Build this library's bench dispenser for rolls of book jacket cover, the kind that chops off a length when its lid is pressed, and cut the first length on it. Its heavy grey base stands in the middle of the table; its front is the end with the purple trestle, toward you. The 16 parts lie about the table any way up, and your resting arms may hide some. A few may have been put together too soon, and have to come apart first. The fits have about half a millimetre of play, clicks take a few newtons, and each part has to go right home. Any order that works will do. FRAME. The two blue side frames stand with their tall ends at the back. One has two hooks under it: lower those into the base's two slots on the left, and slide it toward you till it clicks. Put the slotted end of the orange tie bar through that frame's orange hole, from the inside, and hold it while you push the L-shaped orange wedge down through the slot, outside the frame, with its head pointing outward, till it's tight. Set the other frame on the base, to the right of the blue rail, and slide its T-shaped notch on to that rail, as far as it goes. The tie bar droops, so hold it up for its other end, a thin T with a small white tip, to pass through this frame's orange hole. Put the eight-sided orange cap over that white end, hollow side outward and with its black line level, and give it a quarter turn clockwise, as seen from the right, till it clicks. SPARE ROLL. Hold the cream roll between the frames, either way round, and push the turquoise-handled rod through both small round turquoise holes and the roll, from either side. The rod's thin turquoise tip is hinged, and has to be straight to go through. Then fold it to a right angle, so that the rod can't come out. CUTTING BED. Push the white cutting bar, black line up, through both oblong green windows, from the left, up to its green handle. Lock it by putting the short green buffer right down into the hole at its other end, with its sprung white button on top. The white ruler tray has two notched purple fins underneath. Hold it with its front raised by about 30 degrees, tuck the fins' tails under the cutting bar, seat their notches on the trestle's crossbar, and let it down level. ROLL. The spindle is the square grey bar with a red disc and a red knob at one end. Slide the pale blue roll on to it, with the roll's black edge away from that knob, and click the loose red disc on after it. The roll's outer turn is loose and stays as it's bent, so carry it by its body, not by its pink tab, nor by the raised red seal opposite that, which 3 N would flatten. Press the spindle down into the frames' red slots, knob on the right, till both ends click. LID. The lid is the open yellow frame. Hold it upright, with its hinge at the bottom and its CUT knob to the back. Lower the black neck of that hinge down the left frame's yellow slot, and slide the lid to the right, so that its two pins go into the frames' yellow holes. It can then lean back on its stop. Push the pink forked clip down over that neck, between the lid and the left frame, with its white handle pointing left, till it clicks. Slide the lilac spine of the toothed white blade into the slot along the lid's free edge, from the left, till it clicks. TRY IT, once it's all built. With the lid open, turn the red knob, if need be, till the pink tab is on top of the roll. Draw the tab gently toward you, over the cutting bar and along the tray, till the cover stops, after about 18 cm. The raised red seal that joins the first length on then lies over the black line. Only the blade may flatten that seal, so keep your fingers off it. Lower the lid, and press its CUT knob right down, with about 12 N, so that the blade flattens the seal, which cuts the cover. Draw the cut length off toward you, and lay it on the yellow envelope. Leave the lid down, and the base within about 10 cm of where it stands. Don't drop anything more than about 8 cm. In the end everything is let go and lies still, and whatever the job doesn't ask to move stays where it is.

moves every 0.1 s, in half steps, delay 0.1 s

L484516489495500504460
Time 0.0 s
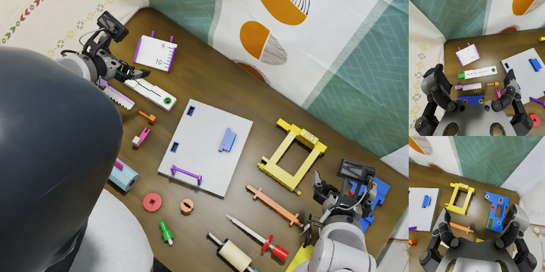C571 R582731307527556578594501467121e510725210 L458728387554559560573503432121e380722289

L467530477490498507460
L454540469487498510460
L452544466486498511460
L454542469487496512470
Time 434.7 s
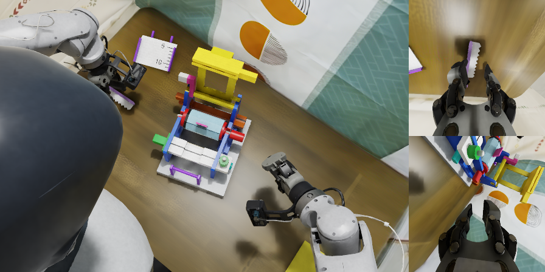C571 R542738320459554574467416543024e561673200 L436770380514598483459491409034e368673353

L476494531512512509500
L484492525508512507500
L479494531512514509500e506478508
L482494529513512508500e504474509
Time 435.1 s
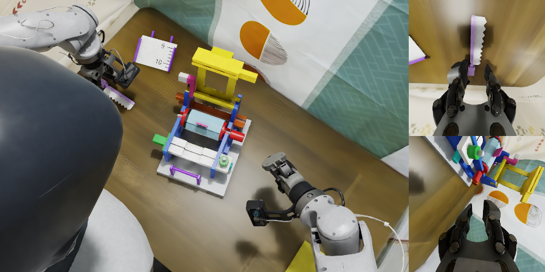C571 R542738320459554574467416543024e561673200 L430770385506599491450495414034e367671354

L482492526510508507500
L492492516505504504500
L494494515505504504500
L491496514505506504500
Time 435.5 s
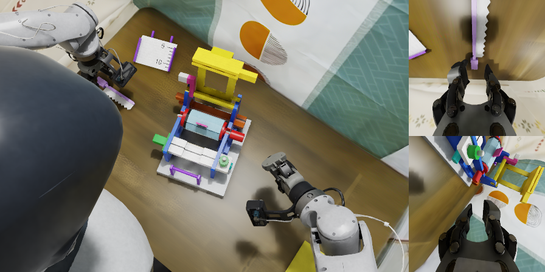C571 R542738320459554574467416543024e561673200 L427769389502600496446498416034e368668355

L492494513505506504500e506478508
L492494513504504502500e507474510
L494492515505504504500
L495494516505504504500
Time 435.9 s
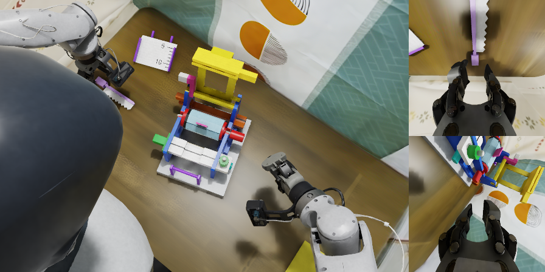C571 R542738320459554574467416543024e561673200 L425769391499600499443498418034e369665356

L500496510
L504496505
L502496503
L502496503
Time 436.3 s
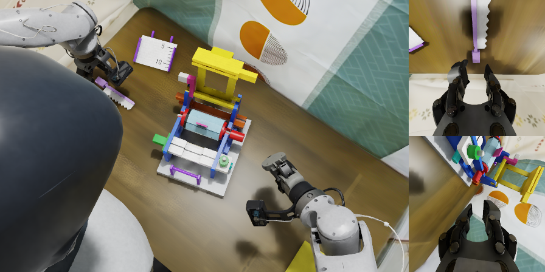C571 R542738320459554574467416543024e561673200 L424769392498600500442499418034e369665356

L502498503
L502498503
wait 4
L502516499502500499500
L500528497
L498528494502500499500
L498524497
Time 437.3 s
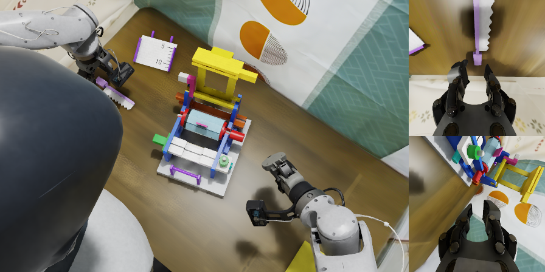C571 R542738320459554574467416543024e561673200 L425772393499600502442501418034e370666356

L498522497e512494506
L498520497e516490508
L496514501
L498514501
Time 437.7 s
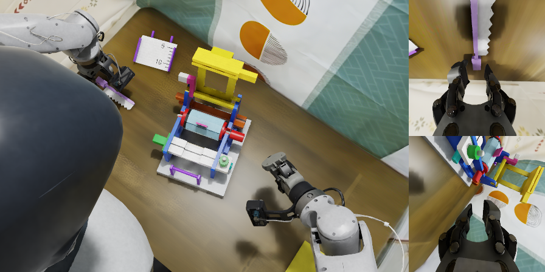C571 R542738320459554574467416543024e561673200 L425776392500600502442501419034e372666357

L497516500
L498518497
L498514497e512494506
L499506498500500500466e509490506
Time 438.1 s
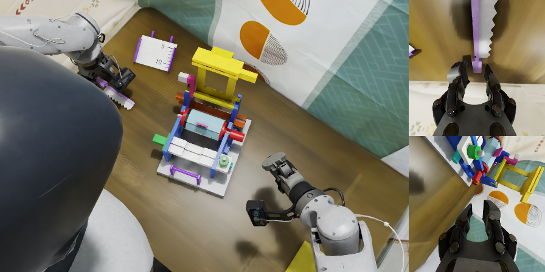C571 R542738320459554574467416543024e561673200 L425779392500600502442501418034e373666357

L497500502500500500466
L500500503500498500480
L498500501500500500481
L499500498500500500481
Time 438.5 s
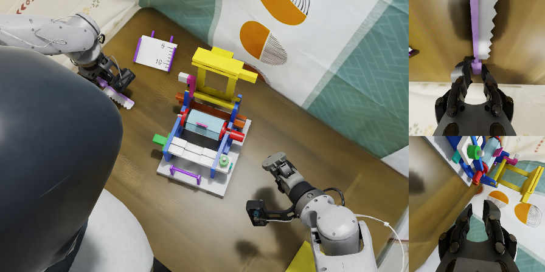C571 R542738320459554574467416543024e561673200 L425779392500600502442501418019e374666358

L499500498500500500481
hold
hold
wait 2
R478502504498500501500 L500486500
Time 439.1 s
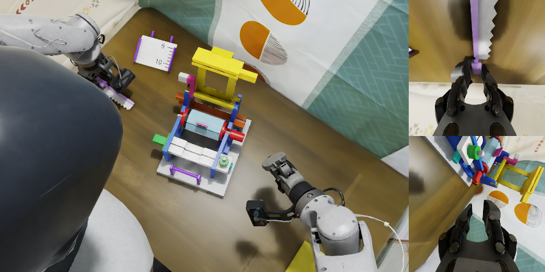C571 R542738320459554574467416543024e561674200 L424779392500600502442501418019e373665358

R454504509495498504500 L500472500
R430504510496494505500 L508460491499498498490
R424502512498494504500 L518454481496494498490
R429504509498494504500 L521456482496496498490e497470502
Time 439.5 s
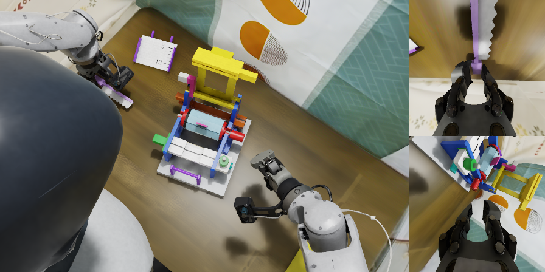C571 R532739322457556571468417545024e561675202 L425772390500600500444500417019e372662358

R429500506498494504500 L530464470492494496490e504472505
R430500503 L535468456489488496490
R425496504498494501500 L541470449489488496490
R427494503 L541472449489490496490
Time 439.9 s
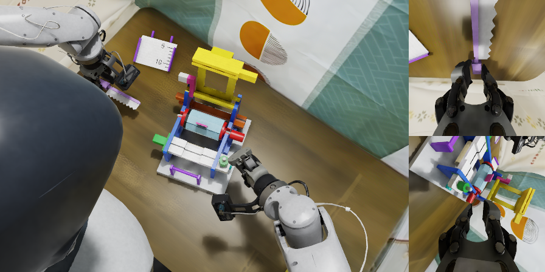C571 R518739323455556569467417546024e561678205 L432765381503600493451495413019e372658358

R430486503503496500500 L544472449488488494490
R427486500 L546472448488488494490
R452492499 L529482468493494498490
R456484498501500502500 L529482465493494498490
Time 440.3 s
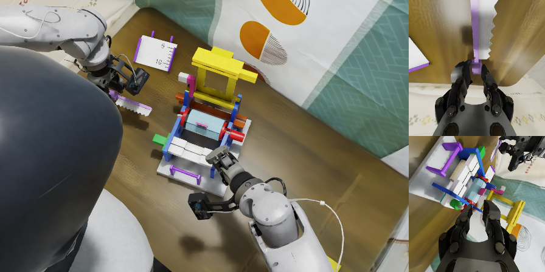C571 R506737324454556569466417544024e561681207 L439760372506599486457490410019e372657358

R452478499502504499500 L538476454489490496490
R435468497504502499500 L546470445487490492490
R458478497 L529482468492494496490
R469482496502502503500e494516499 L526484468493494498490
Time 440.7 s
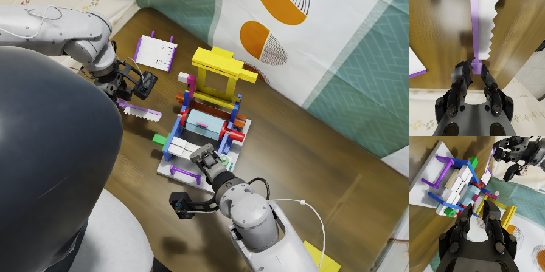C571 R498732323456555571466417543024e560682208 L446756363511597479464484408019e373656359

R476480498503506500500e493516498 L536478455489488496490
R465472497503504500500 L546470445488488494490
R478482497 L529482468493494498490
R490490500 L529482465492496496490
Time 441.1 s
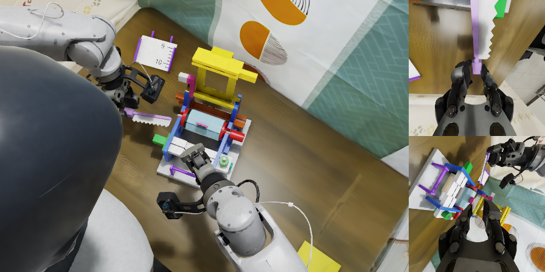C571 R493729323459554573467416543024e560684208 L453752355515595473471478407019e375655359

L535476453489490496490
L542472443488488494490
L527482467492494496490
L529482465492494496490
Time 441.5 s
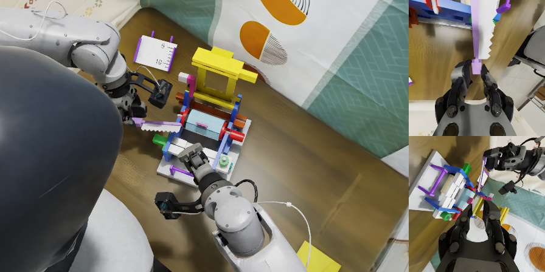C571 R494728323459554574467416543024e559684208 L459748346520593468477472407019e376655360

L538478454489490496490
L544472442486490495490
L527484462492494496490
L527484462492494496490
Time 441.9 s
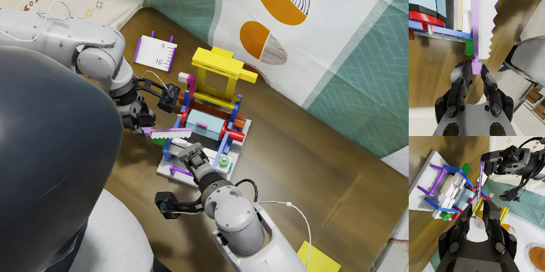C571 R493728323459554574467416543024e559684208 L466743338525590463483466407019e378656360

L530480457489490496490
L533478455491492494490
L526484465492494496490
L516490475493496498490
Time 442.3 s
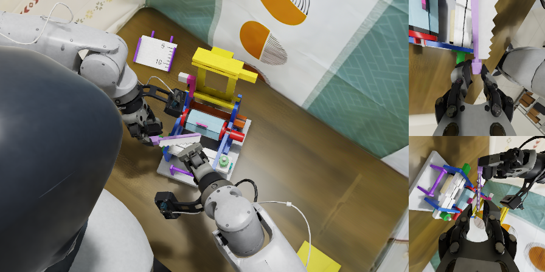C571 R493728323459554574467416543024e559685208 L471740331529587460488462408019e379656360

L513492480
L514492479496496498490
L516490481496496498490
L511494484
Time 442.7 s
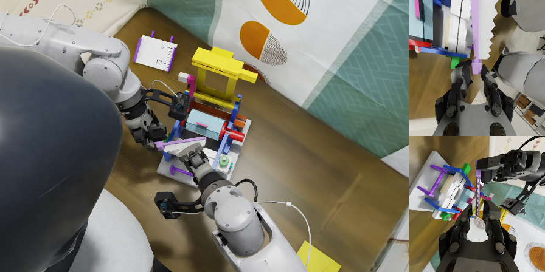C571 R493728323459554574467416543024e559685208 L474738327532585458491459409019e381656361

L509494486496500498490
L509492486496498498490
L510494487
L510494487498498497490
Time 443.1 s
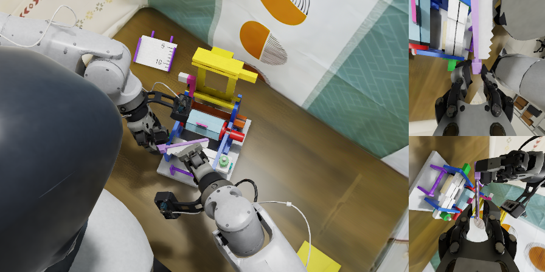C571 R493728323459554574467416543024e559685208 L476737325533584458492458410019e381657361

L506496491
L501498494
hold
hold
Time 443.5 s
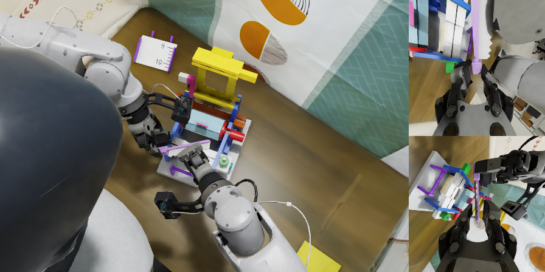C571 R493728323459554574467416543024e559685209 L477737324534584457492457410019e381657361

hold
R491510512
R484518522500502500500
R485516516
R485512514
R491514514
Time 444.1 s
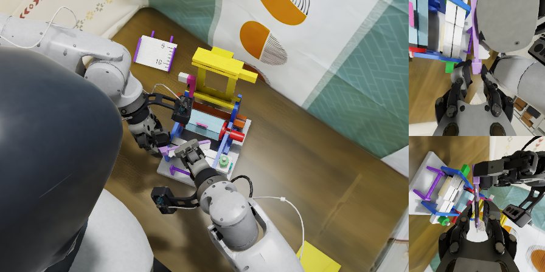C571 R491731327460554574468416544024e558689212 L477737324534584457492457410019e381657361

R491512514
R491510512
R493508510
R495506506
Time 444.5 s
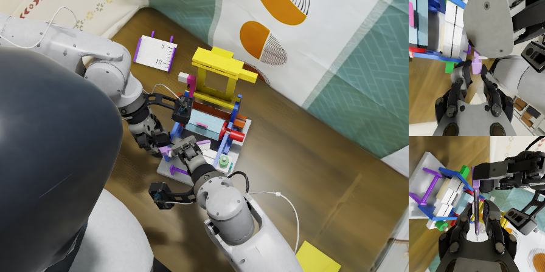C571 R490733329460554574468416544024e558691215 L477737324534584457492457410019e381657361

R496506505
R496508508
R496508508
R498504504502500499477
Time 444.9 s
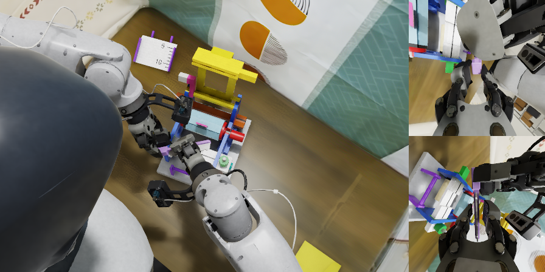C571 R489734331460554574468416544024e557692217 L477737324534584457492457410019e381657361

R498502501502500499477
R498498501502500499489
R498498501502500499491
R498498501500500500491
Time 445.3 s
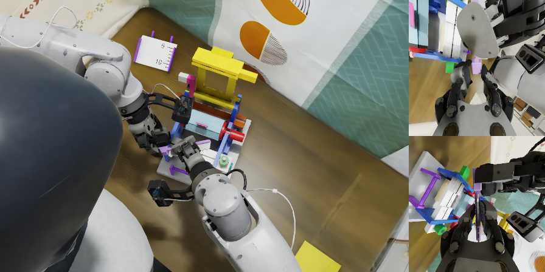C571 R489735331460555574467416544010e557692217 L477737324534584457492457410019e381657361

R498498501500500500491
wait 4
L500500500498500501514
L500500500498500501512
L500500500500500500509
L498502504
L499502506
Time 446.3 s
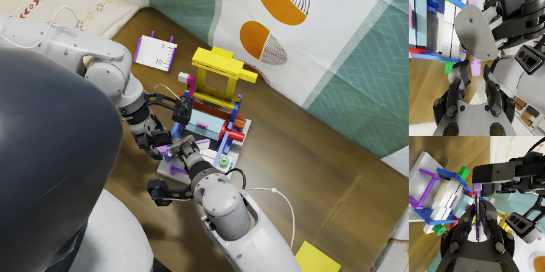C571 R488734331460554574467416544010e557693218 L477737323534583456492456410030e381657361

hold
L494488509
L490474513
L485454524
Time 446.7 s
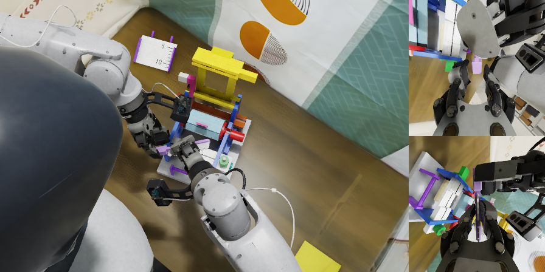C571 R488734331460554574467416544010e557693218 L475735325533584456493456410030e379656360

L480440530
R496488518506506505491 L481448537494494502500
R492474536513512510491 L481464537486490505500
R486462551519518516491 L476466548479484508500
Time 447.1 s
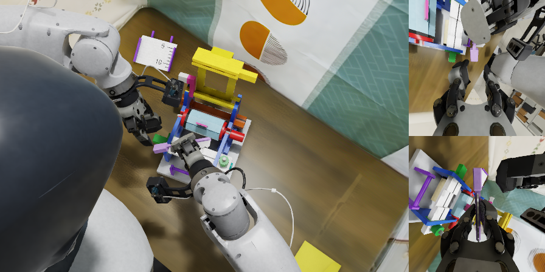C571 R488732335462549578472413541010e555695219 L471725330533582452496451413030e374652359

R485456559522522519491 L472460556474480509500
R485458556518524521491 L475462559472476509500
R487460552517524522491 L478464557472476509500
R491464547515526524491 L481468554473476508500
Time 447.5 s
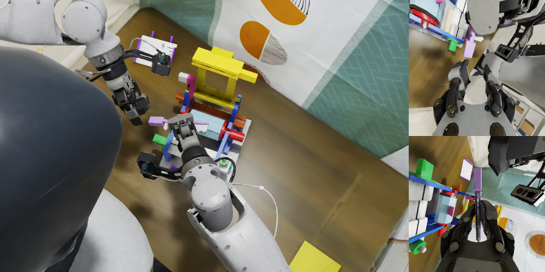C571 R487723346472533590491405531010e550702224 L465718341535573441513434426030e370652358

R495468544514526525491 L486472551473476508500
R498474537511526524491 L489478546472476506500
R503478533509528526491 L493480543472476506500
R503482528508528527491 L493482543471476505500
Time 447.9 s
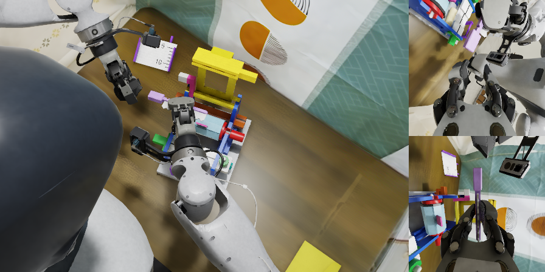C571 R489717354487521597513403522010e542710228 L462712350542561433528421445030e368653357

R505486524507528525491 L496482541471476505500
R503492518504522522491 L499486538472474503500
R502496513502518519491e456528508 L504488535473474501500
R500498507500510510491e471518505 L504490532472474499500e500502500
